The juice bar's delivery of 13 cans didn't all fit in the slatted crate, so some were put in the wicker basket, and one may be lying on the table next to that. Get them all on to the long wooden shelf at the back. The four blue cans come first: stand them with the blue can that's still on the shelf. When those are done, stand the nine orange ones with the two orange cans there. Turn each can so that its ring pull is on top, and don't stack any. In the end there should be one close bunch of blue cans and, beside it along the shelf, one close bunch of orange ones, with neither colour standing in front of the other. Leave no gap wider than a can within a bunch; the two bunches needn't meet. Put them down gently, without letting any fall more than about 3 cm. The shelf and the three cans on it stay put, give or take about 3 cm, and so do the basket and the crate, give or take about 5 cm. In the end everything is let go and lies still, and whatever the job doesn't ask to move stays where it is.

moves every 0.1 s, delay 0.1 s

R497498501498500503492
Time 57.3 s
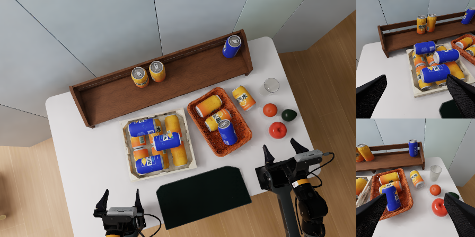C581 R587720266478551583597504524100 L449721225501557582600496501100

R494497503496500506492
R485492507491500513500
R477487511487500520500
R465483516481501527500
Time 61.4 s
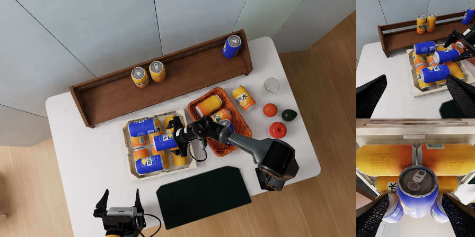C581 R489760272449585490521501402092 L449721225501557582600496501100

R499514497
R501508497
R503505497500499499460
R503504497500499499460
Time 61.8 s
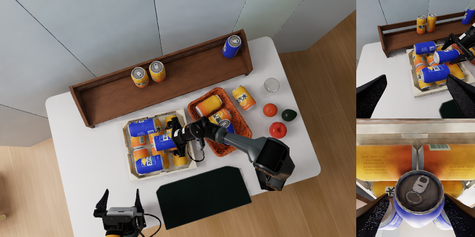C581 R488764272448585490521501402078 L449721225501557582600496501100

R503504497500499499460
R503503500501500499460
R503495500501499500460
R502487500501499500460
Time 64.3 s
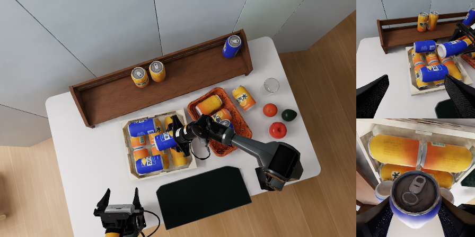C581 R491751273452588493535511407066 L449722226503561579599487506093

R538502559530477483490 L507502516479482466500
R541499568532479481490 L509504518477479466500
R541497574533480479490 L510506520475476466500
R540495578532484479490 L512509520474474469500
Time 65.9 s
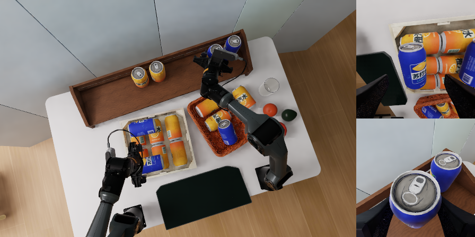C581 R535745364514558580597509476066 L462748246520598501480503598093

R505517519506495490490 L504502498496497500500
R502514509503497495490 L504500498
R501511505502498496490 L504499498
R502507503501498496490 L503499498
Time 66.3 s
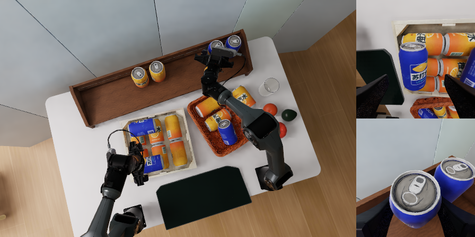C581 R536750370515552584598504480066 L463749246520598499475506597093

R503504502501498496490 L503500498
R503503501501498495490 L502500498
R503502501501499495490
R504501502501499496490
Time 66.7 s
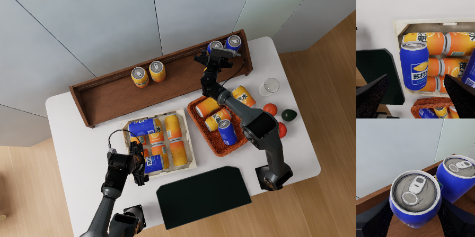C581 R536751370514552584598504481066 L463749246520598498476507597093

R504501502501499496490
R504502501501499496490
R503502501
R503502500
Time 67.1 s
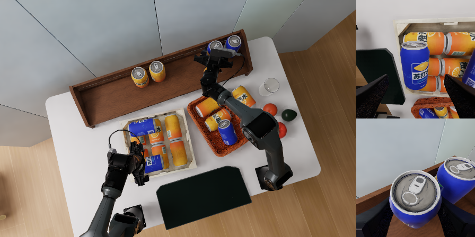C581 R536751370514551585599501483066 L463749246520598497476507597093

R503500500
R503499500
R502499500
R502499500
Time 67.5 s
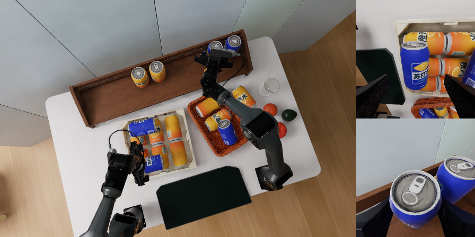C581 R536752370514551585599500483066 L463749246520598497476507597093

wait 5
R499502500 L501506500
R498504500 L502512499499500500500
R498505500500499500514 L504525498497500500500
R498505500499499500511 L506537497496501500500
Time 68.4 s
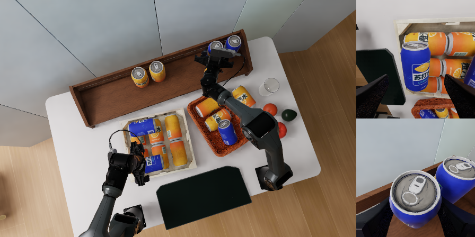C581 R536752370515550585598500483067 L464751245520598495476510597093

R498504500499499500509 L506539497
R498507499 L506536497499501500500
R498506493 L504528497
R497503488 L503523497
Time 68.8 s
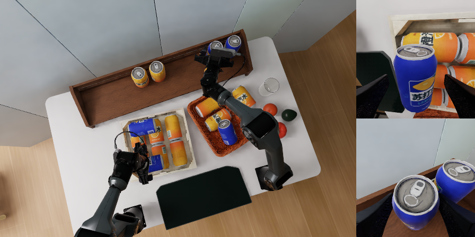C581 R536750371515549586599500483076 L466763244519598492476513596093

R495497477496500501500 L501514498
R493493468494501502500 L501507499
R488504455487501504500 L500504499500501500460
R485517446481501507500 L500504498500501500460
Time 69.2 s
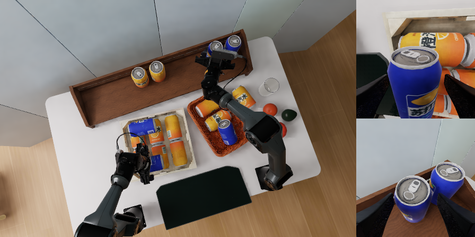C581 R536745365515550585598501482076 L466766244520598492476512596086

R483532433473500509516 L500503498500501500460
R481540423468500511516 L500503499500501500460
R484534418466496509508 L500495499500501500460
R488525416466492507500 L500488499500501500460
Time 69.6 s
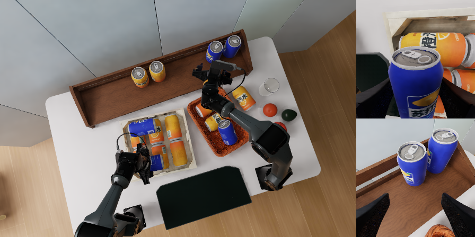C581 R532750346511571569598506479091 L466766244520598492476513596066

R502512417467484501500 L500474500
R512504418469477497500 L500459501
R522505419470471493500 L499457503
R526508421470469491500 L499462503
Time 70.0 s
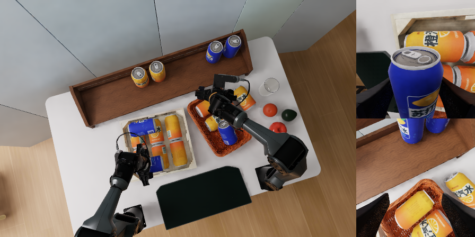C581 R535751320502591543600501494091 L466760243520598490477514596066

R529513423469468491500 L498475502
R529516423468468492500 L498485502
R524515429471471495500 L499490503
R519513435473474497500 L499491503
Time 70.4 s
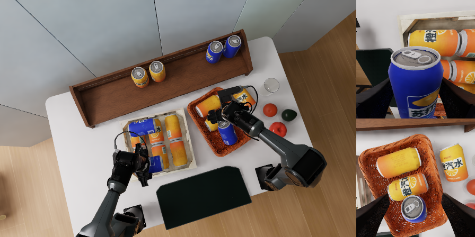C581 R546752296503599512595493530091 L466754243520598490477515596066

R512510452480481500500 L499491504
R506508465485487501500 L499491504
R501506479491494502500 L499493503
R498506488494498502500 L500495502
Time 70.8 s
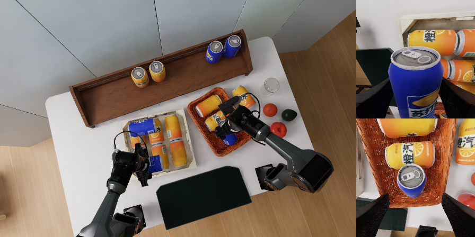C581 R551753282506600493587498550091 L466753243520598491477514596066

R497506492496500502500 L500498501
R497506493497500502500
R497506494497500501500
R496506494497500501500
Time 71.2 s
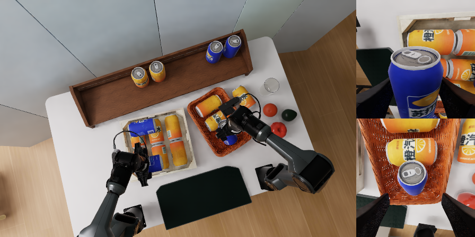C581 R552753280505600492586500552091 L466752244519598492477513596066

R496505496
R497504497
R498504499
R498503500
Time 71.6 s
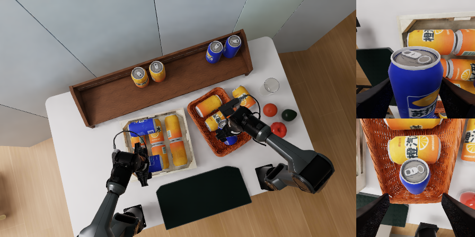C581 R551754279505599490586501551091 L466752244519598492477513596066

R499502500
hold
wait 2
R499506501 L504499505502502499490
R499512501 L508498511503504497490
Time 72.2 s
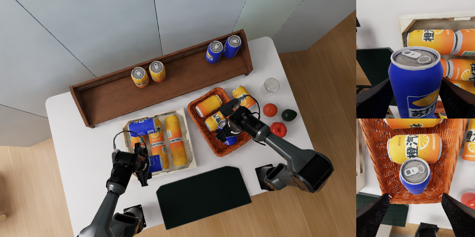C581 R551755279505599489586501551091 L466752244519598492477513596066

R498525501500499499500 L520495525508509493490
R498535502500499498500 L530494538513514489490
R498537503 L542491553519519486490
R498534503 L549489563523521484490
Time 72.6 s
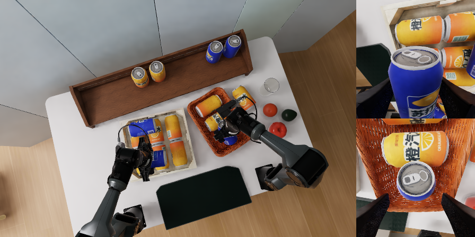C581 R551765279506599487586501552091 L473750254527596499491503600066

R499526504 L551485569527522485490
R500521504 L550483571529522486490
R501512503 L548481573531521489490
R501505503 L546479574533521491490
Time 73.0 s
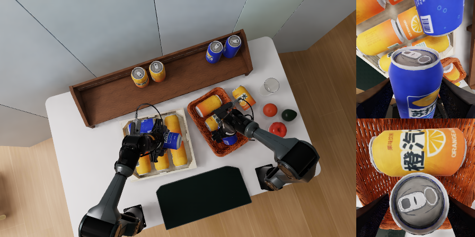C581 R550772279506599488585501552091 L487747274542590515512478597066

R501501502501500499460 L542478575535519494490
R502501502501500499460 L540477576537518497490
R502501502501500499460 L535477577539517501490
R502500502500500499460 L532476578541515504490
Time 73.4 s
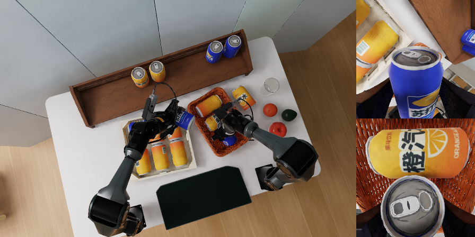C581 R550773279506599488585501552066 L501742298553578533531446578066

R501493502500500499460 L527477578543514508490
R501486502501500499460 L523478577544512511490
R501472502 L519480576544510515490
R500457502 L516481574544508518490
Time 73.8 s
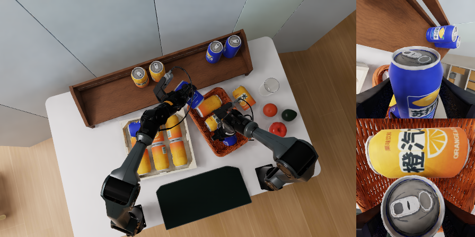C581 R550772279507599487585501552066 L511740325554563555553423536066

R500455503 L512484570544505522490
R500461502 L508485566544503525490
R501474501 L505487560542501528490
R501483501 L503488556540499529490
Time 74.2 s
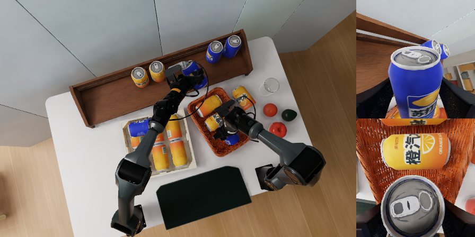C581 R550762279507599488586500552066 L516742346546549574574433497066

R500488502 L502489549538496530490
R499490502 L502490544537495531490
R498490503 L502493535534492531490
R499492502 L503495529532491529490
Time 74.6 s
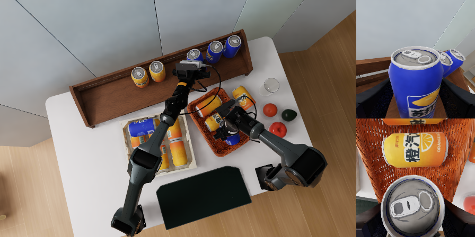C581 R550760279507599488586500552066 L519747360534534588592468477066

R500495502 L502498520526491523490
R500497501 L501500514521492517490
L498497509515493510490
L495492507511495505490
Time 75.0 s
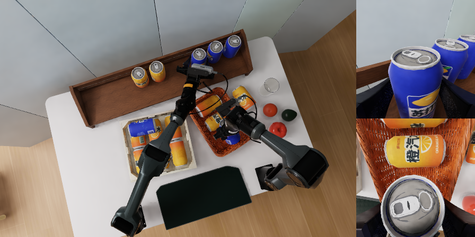C581 R550759280507599489586500552066 L521754364525524594597493476066

L493491505508496502490
L492493504506497501490
L492492504505497500490
L492492503504497500490
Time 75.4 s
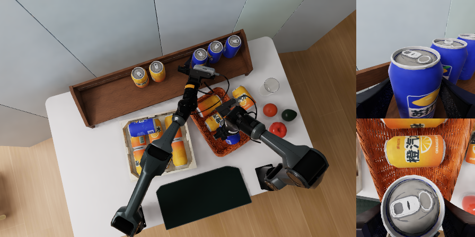C581 R550759280507599489586500552066 L522755364524520595597498476066

L492492503504496499490
L492492504503496499490
L492492503503497500490
L492492503503497500490
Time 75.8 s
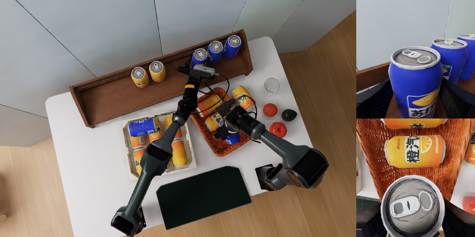C581 R550759280507599489586500552066 L522755364523519595597497477066

L493493503503497500490
L493493503503497500490
L495493502
L497494501
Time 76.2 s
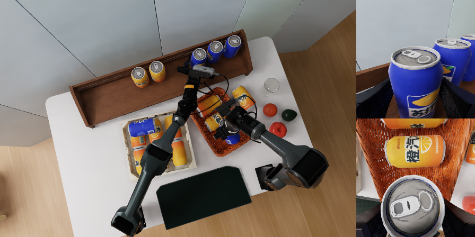C581 R550759280507599489586500552066 L520755365521518596598498479066

L499494501
L500495500
L501495500
L501495500
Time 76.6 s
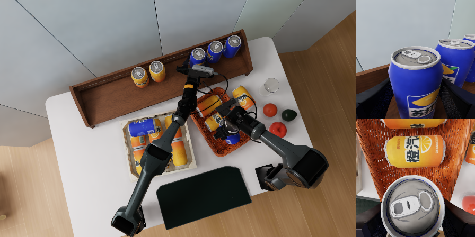C581 R550759280507599489586500552066 L519754365520518596598499480066

L501496500
L501496500
L501496500
L501496500
L501497500
L501497500
L501497500
L501497500
L501497500
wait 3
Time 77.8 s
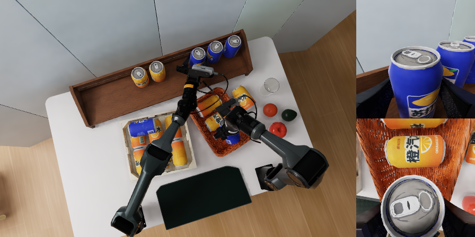C581 R550759280507599489586500552066 L519753365520517596598498480066

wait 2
L500502500
L499504501
L499504501500500500514
L499504501500500500511
L499506500500500500509
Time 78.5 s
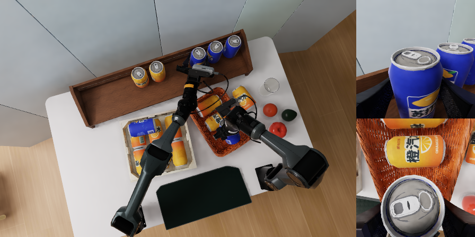C581 R550759280507599489586500552066 L519749366520514597598498481076

L501516498497501501500
L503531494493502502500
L503539491491502503500
L502529483492502502500
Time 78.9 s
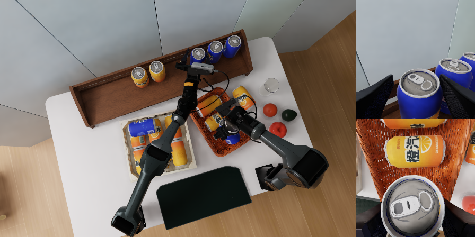C581 R550759280507599489586500552066 L518747366519512597598498481076

L500517476494502501500
R497497503500502503490 L500500470492504492500
R494492506500504505490 L500488467490506483500
R487482517501508512490 L498488470484507473500
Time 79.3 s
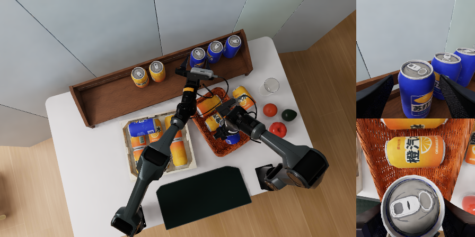C581 R550758280506599489586500552066 L518744359521515597598492480076

R481473527502512518490 L495492475479507467500
R484470542506513520490 L486506479471504466500
R488470553509512520490 L476519482466501467500
R499477567516510515490 L464528481462497469516
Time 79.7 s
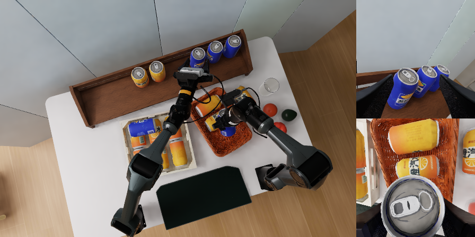C581 R545750290489599493590513540066 L517732351533520592586453480076

R508482578521508511490 L458532479460493470516
R515489585524506507490 L453530474460490473508
R521495587526504503490 L451526469460488474500
R525499588527503501490 L451523463461485476500
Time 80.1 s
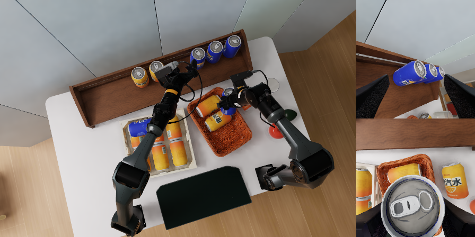C581 R548744313477596514592517535066 L503732345536540585563423510092

R527500589528503499490 L450522458461482477500
R525500586528502500490 L449526451461480481500
R524499583529502500490 L449530446461480484500
R519500571526502501490 L451536440461479487500
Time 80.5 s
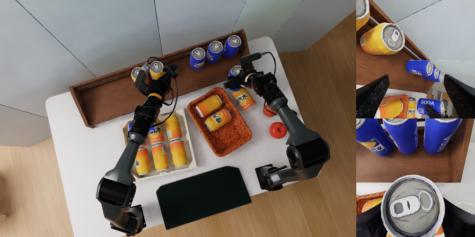C581 R556747338479590539594507535066 L487730333533558574533419548092

R515502560522502501490 L453541436460479490500
R510506542516501501490 L455545432460479493500
R506509529512501501490 L456547429461479495500
R503507519509500501490 L458547426462479498500
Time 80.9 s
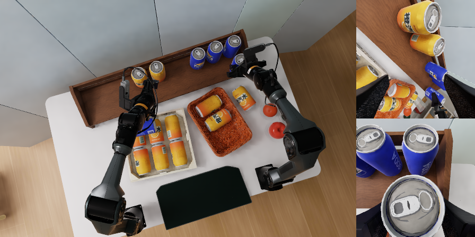C581 R561752354479581554594501534066 L471735312525580555504443582092

R502506513507501501490 L459545424462478499500
R502501510506501501490 L464540429465481501500
R502497510505501502490 L468535435469483502500
R502495510506501501490 L477529449476488502500
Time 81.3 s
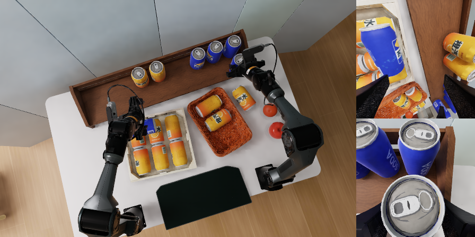C581 R561755355479581555594500535066 L460742292517593533483470594092

R502494510506501501490 L483524460481491502500
R502494510505502502490 L490521472486495502500
R501494509505501502490 L493519479488497502500
R502495508504501501490 L495518482490499501500
